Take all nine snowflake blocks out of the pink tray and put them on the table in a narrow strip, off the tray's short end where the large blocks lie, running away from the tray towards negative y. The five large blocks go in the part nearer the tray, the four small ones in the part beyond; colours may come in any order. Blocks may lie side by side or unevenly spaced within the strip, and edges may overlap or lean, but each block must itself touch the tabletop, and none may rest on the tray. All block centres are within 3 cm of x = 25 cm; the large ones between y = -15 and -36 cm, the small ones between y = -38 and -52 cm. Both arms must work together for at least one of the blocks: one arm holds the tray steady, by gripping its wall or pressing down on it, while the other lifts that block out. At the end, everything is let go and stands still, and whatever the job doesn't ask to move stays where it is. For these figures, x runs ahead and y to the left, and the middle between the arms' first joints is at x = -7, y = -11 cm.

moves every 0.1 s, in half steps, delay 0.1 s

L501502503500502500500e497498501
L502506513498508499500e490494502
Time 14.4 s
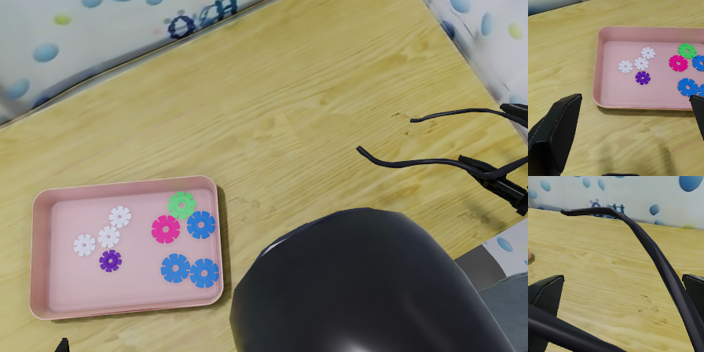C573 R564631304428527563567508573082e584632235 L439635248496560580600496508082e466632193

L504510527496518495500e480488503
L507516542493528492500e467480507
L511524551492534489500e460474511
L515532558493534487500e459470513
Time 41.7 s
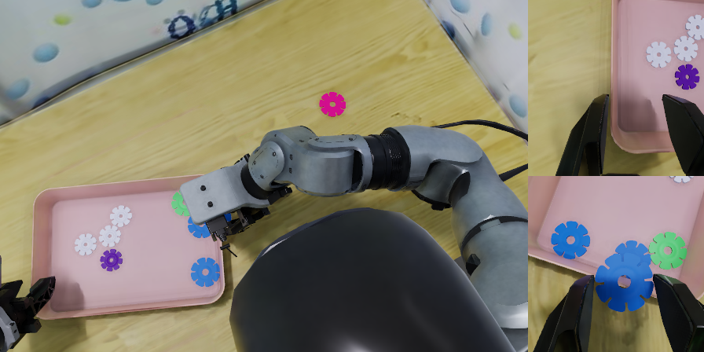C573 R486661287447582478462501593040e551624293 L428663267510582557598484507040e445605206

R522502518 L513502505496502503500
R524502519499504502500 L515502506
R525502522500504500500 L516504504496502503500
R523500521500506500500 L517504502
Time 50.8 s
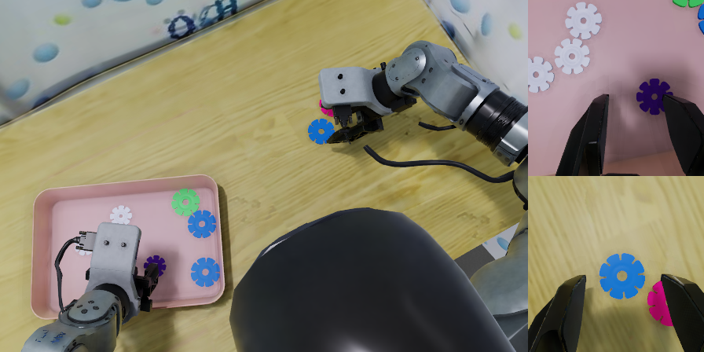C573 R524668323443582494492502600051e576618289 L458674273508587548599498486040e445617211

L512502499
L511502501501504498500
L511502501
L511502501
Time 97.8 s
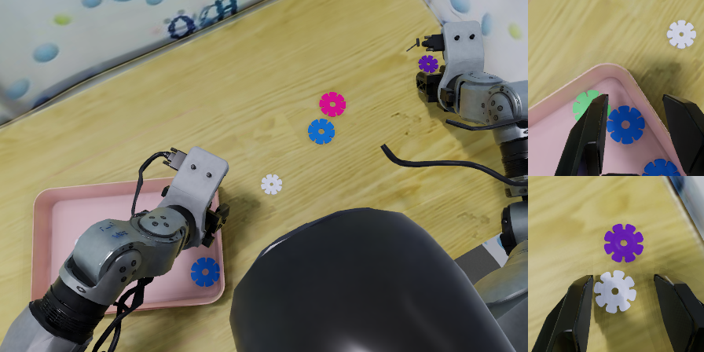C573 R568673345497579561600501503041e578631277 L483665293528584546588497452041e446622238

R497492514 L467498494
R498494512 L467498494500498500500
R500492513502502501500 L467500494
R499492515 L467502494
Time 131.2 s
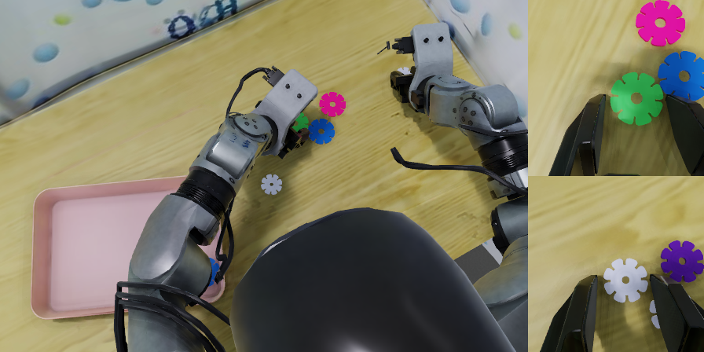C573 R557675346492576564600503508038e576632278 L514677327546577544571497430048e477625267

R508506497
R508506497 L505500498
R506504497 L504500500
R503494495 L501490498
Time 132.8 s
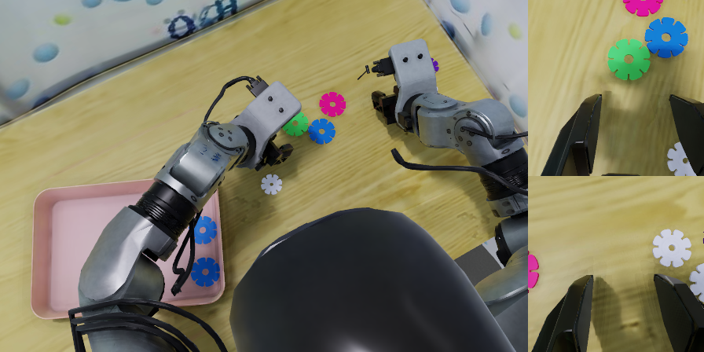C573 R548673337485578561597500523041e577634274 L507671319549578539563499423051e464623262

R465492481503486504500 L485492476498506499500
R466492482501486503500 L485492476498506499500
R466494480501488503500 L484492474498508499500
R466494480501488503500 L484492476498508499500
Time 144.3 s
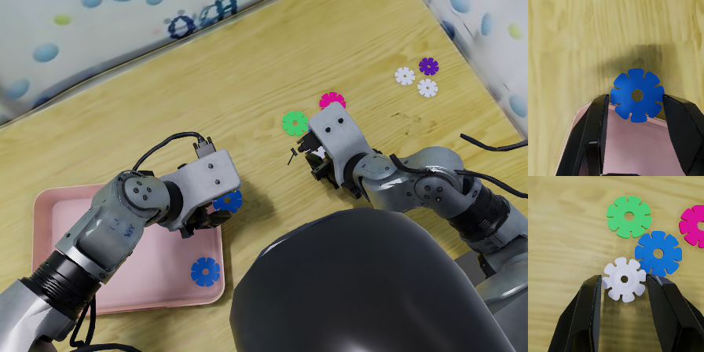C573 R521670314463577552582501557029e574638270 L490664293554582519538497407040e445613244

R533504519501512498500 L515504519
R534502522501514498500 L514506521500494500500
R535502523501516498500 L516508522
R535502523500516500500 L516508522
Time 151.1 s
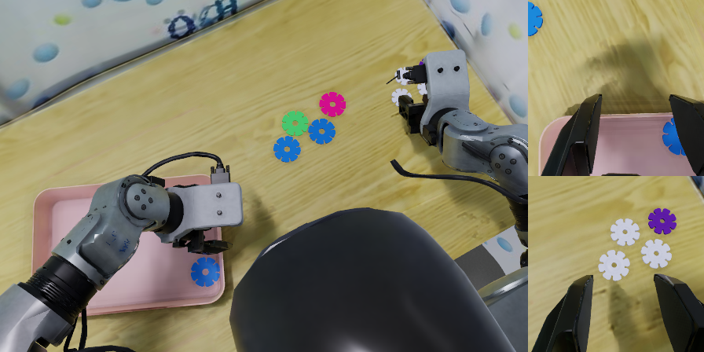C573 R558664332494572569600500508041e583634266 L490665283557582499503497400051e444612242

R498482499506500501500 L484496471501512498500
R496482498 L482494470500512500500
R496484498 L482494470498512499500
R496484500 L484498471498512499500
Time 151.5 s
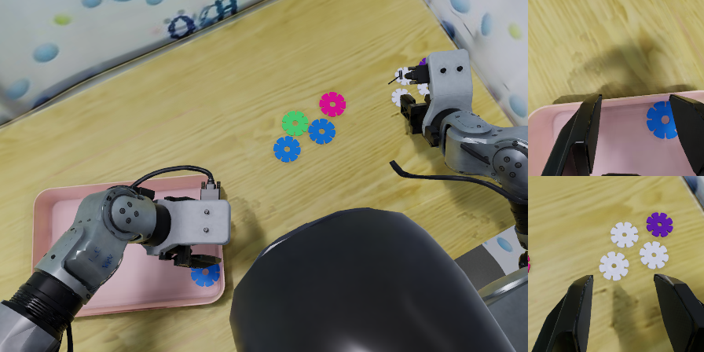C573 R558662331494571571600500508041e583634265 L487664278557582495496497400051e443611238

R496486498504500502500 L484504471499512497500
R496486498 L482506475501510498500
R496488498 L484504483500506500500
R496490498 L489508487500504500500
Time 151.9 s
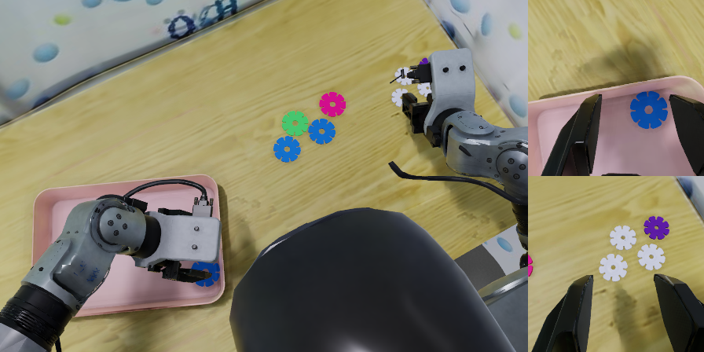C573 R558660331495570571600500508041e583634264 L484665273557581491488497401051e442610235

R496490498503498504500 L489514487500504500500
R496490498 L489518487
R496488498 L488516489500502500500
R496488500504498502500 L489514490
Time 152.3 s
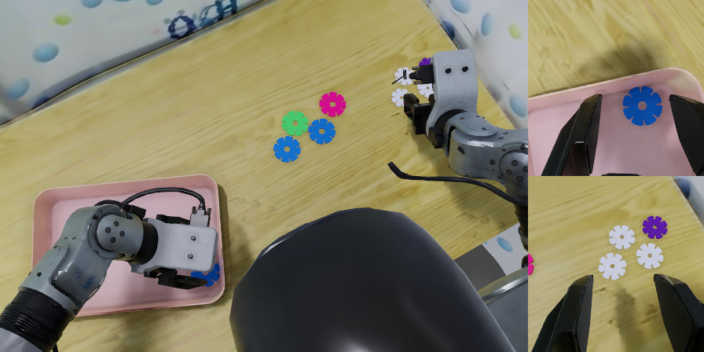C573 R558660330494569572600500507041e583634264 L483667271557581489485498401051e442611235

R496490500 L490510493
R497492501 L494510495499500502500
R498492499 L493512496
R498490499 L493514496
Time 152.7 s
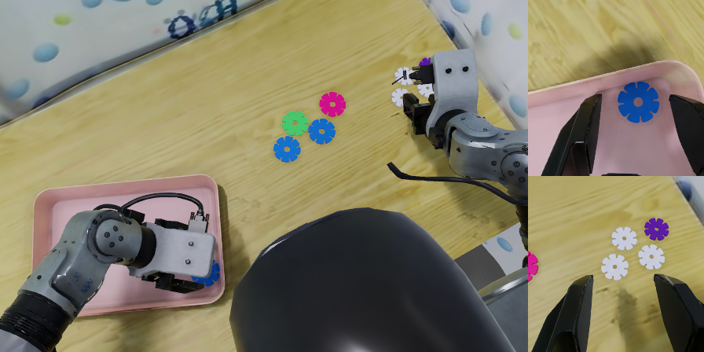C573 R558659330494569572600501508041e583634264 L482669270556582488483497401051e442611234

R498490499504500502500 L496512495
R497492501 L496510495
R497492501 L497510496
R496492503 L497510496499500497500
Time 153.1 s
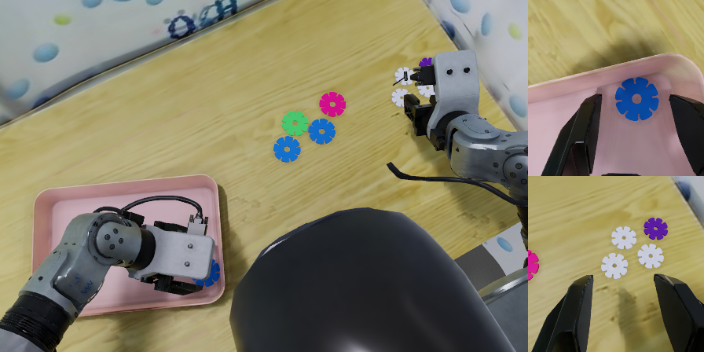C573 R558658330493569572600501508041e584634263 L482671269556582488483497401051e442612234

R497492501 L497510496
R497492501 L497508496
R496492500 L497508496
R498494499 L498510495
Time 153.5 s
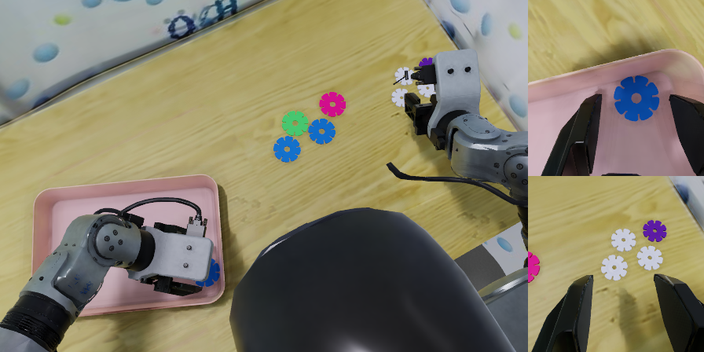C573 R558658330494568573600501508041e584634263 L481672269556582488483497402051e442613234

R498494499 L498510495500500500500
R498494499 L497510496
R496496498 L496510495
R496496498 L496508495
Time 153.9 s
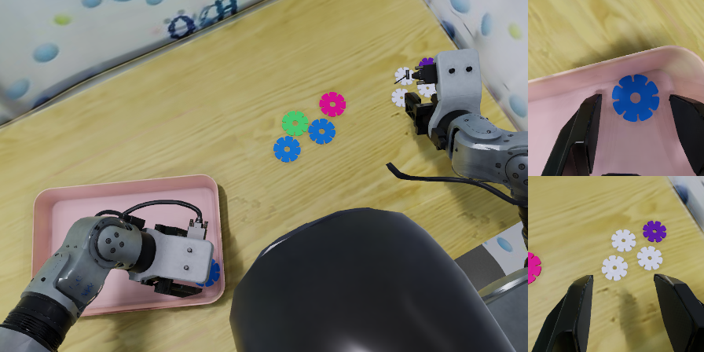C573 R558657330494568573600501508041e584634263 L481674269556582488482498402051e442613234

R498496499 L497506496
R498496499 L499504497
L499502497
hold
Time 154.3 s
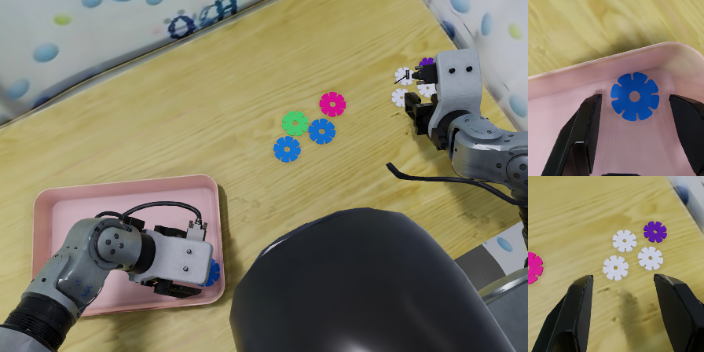C573 R557657329493568573600502508041e584634263 L481674269556582488482498402051e442614234

hold
hold
hold
hold
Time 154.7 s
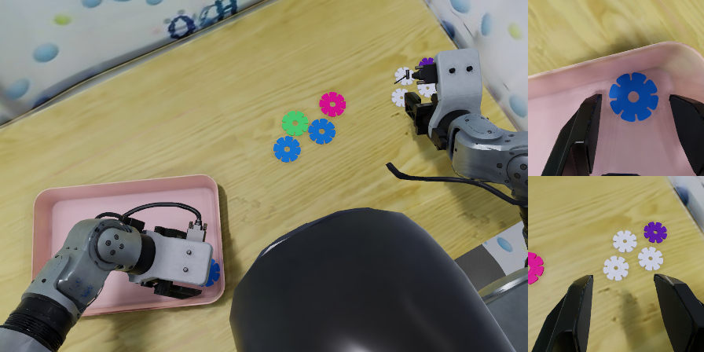C573 R557657329493568573600501508041e584634263 L481674268556582488482497402051e443614234

hold
L497506501
L496514503
L499520502
L502520501
L500516500
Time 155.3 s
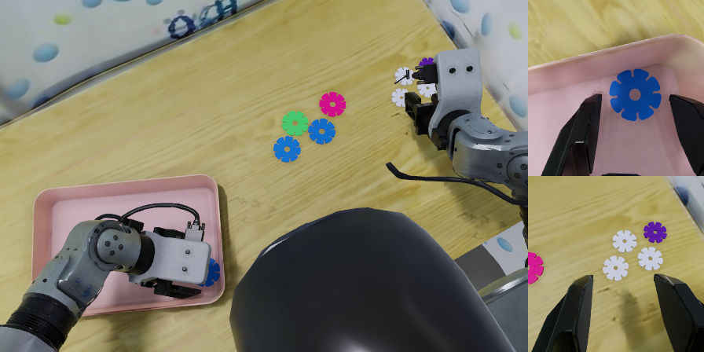C573 R557657329493568573600501508041e584634263 L481677268557581488483497401051e443615234

L500508500499502502495
L500506500499502502495
L501506498497502501495
L501506498497502501495
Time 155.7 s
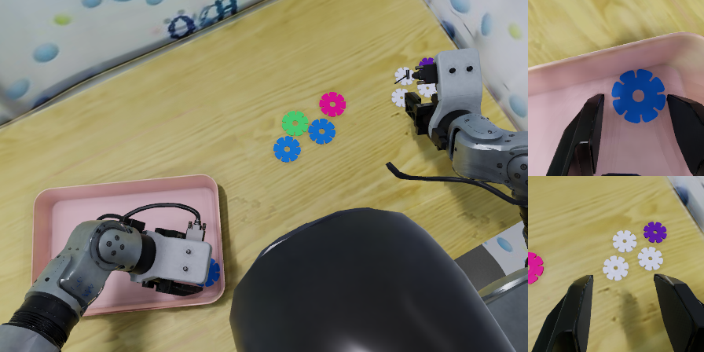C573 R557657329493568573600501508041e584634263 L481677269557581488483498402046e443616235

L501504498499502502495
L499506497499500502495
L499506497499500502495
L497504496497500501495
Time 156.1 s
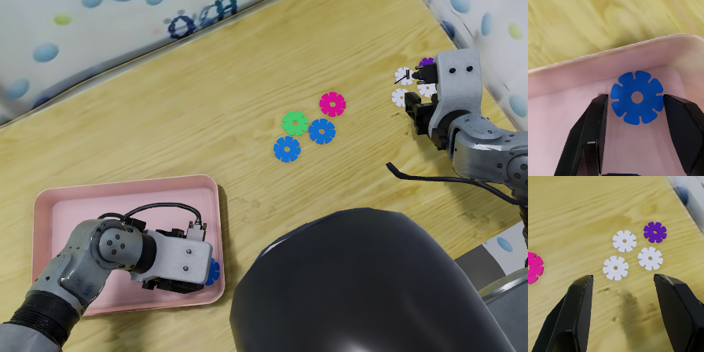C573 R557657329493568573600501508041e584634263 L481677269558581488482498402040e443616235

L499504497497500501495
L500504496499500502495
L501504498499500502495
L502492496499500502508
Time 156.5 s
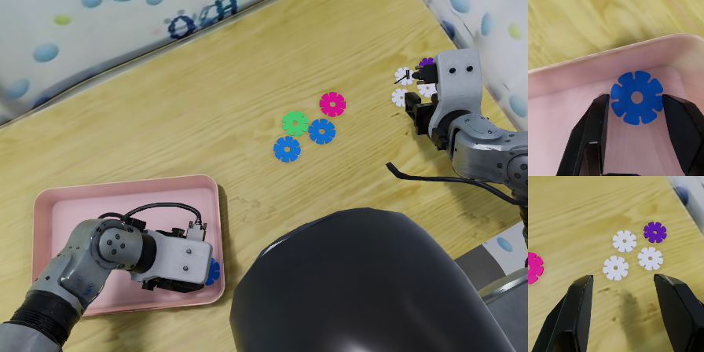C573 R557657329493568573600501508041e584634263 L481677269558581488482498402040e443616235

L502480496
L502470496
L504462502
L508460506
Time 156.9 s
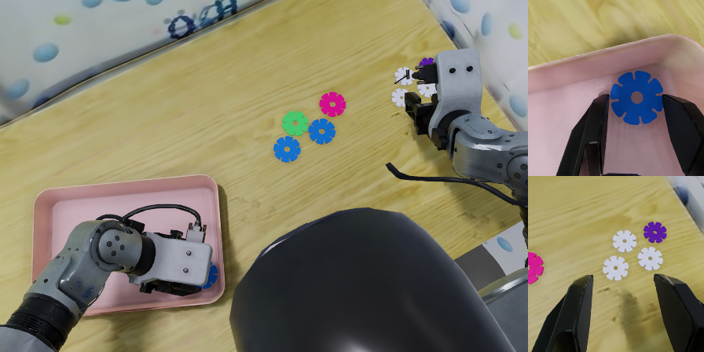C573 R557657329493568573600501508041e584634263 L481675268555582487483496402040e443614234

L506472505
L506482505
L503490506
L502490505
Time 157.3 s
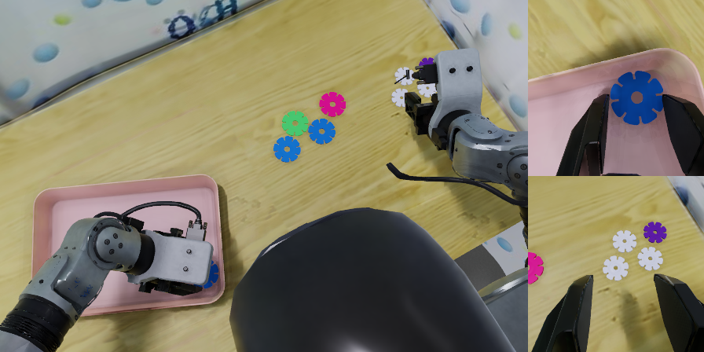C573 R557657329493568573600501508041e584634263 L481672268556582487482496402040e442612234

L501490507
L501490507
L502492505
L503496504
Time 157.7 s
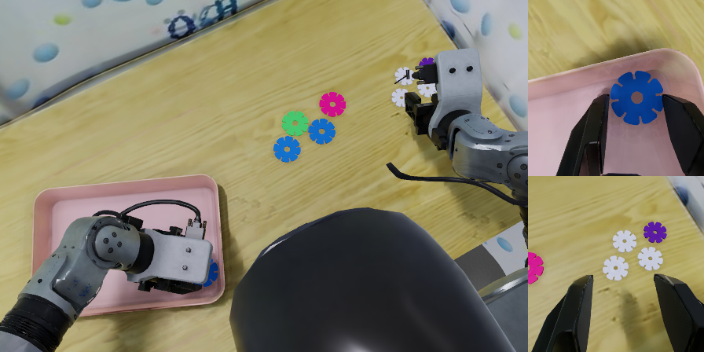C573 R557657329493568573600501508041e584634263 L481671268556582488483497402040e442612234

hold
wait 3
L503488504
L503478506500496500500
L504470509
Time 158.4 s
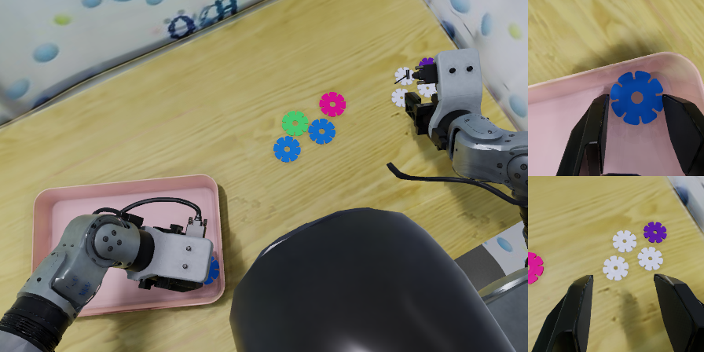C573 R557657329493568573600501508041e584634263 L482669269556582488482498402040e442611234

L503472508497494501500
L507480517498492499500
L508490523498488499500
L512494529498486499500
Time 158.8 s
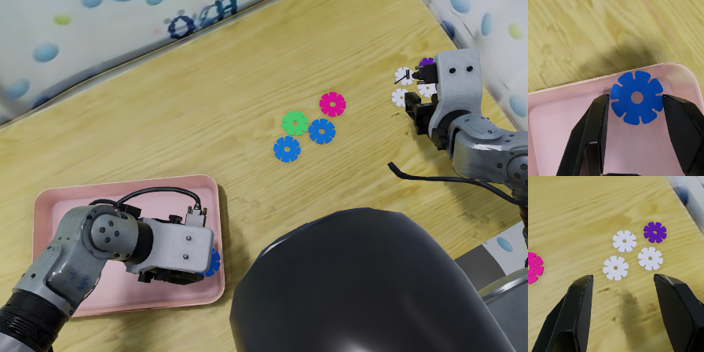C573 R557657329493568573600501508041e584634263 L483665272557582490486498401040e442610234

L512494529499486502500
L511496531499486502500
L511500531499486502500
L512502533500486500500
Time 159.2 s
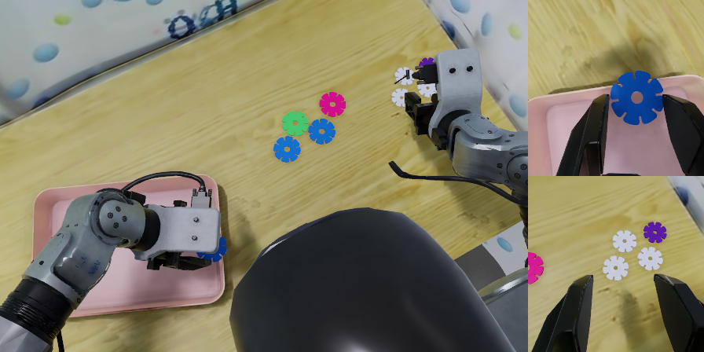C573 R557657329493568573600501508041e584634263 L486664277558582494493497400040e443610238

L508502536500484500500
L508500536499486502500
L509500534499486502500
L507502533499486502500
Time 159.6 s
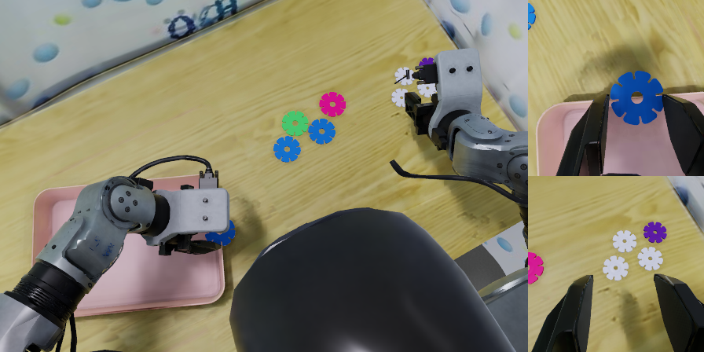C573 R557657329493568573600501508041e584634263 L488664283558582498501497400040e444612242

L507502533500484500500
L508500536502484501500
L508500536502484501500
L510500537501486503500
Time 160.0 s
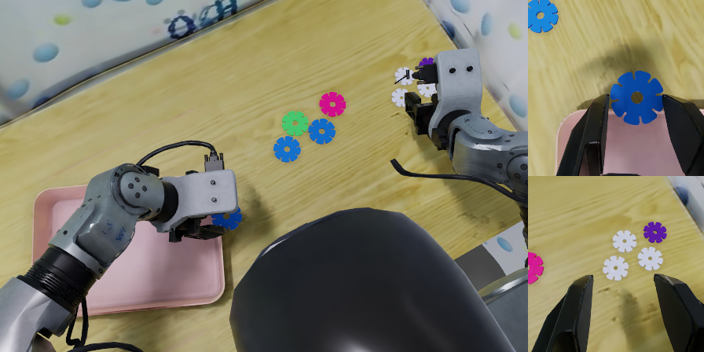C573 R557657329493568573600501508041e584634263 L490665287558581502508497400040e445613245

L508500536499486502500
L508500536501484503500
L506500535502484501500
L509504534502486501500
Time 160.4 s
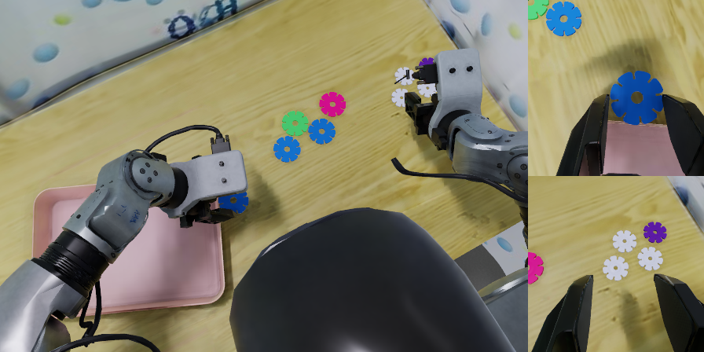C573 R557657329493568573600501508041e584634263 L492665293557582506516497401040e447614249

L508508536502486501500
L508510536501486503500
L506508537501486503500
L506508537501486503500
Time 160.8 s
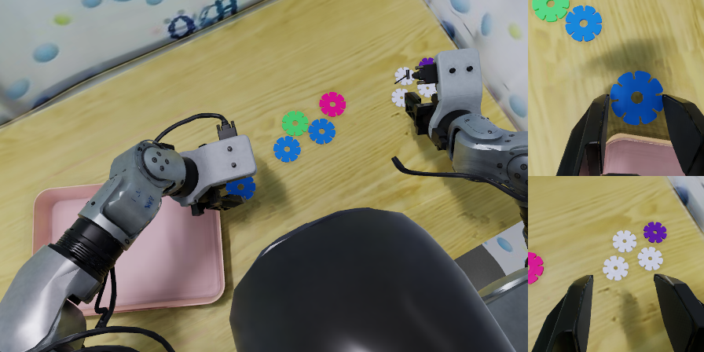C573 R557657329493568573600501508041e584634263 L495667299556582511523497403040e450616253

L506510537502486501500
L506510535502486501500
L507508533502486501500
L506510532499486502500
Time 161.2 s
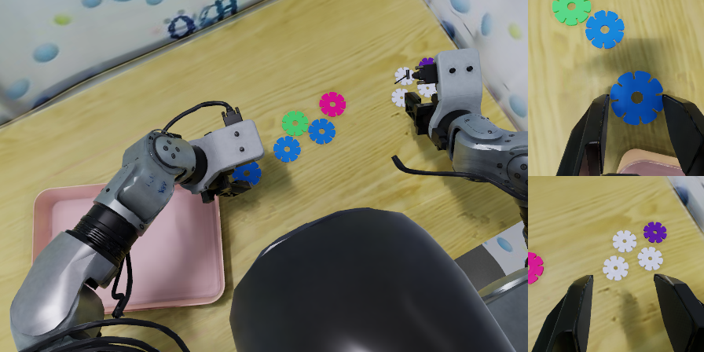C573 R557657329493568573600501508041e584634263 L497669304556582515531497405040e454618256

L506508535501486503500
L506508537501486503500
L506508535502486501500
L506510535502486501500
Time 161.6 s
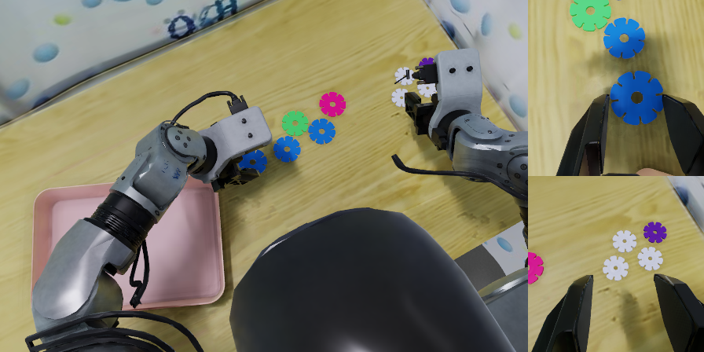C573 R557657329493568573600501508041e584634263 L499671310554582519537496407040e458619259

L506510535502486501500
L506510535501486503500
L505508534501486503500
L503512533501488503500
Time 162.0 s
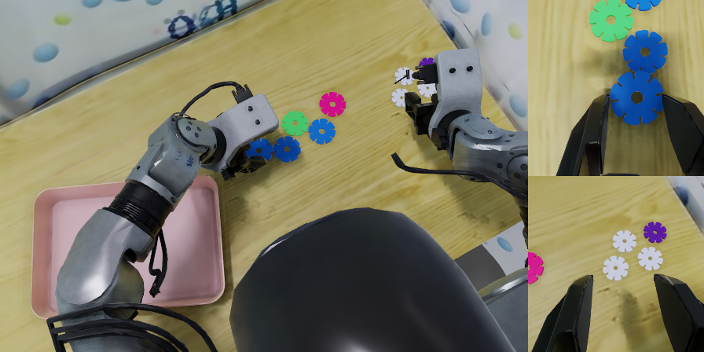C573 R557657329493568573600501508041e584634263 L501673314553582522543496410040e462621262

L504516531501488503500
L502512526503492504500
L498512517503494504500
L496512512
